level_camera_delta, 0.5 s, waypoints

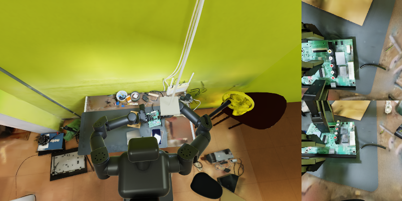R 97 1302 385, -40 91 -8, 89 41 19, 25. L -2 1315 363, 32 94 7, 92 -33 20, 48. Camera 1352, 1 92 40, 100 -1 0

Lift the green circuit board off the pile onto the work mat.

R495507502500499501498 L504506504500500499497
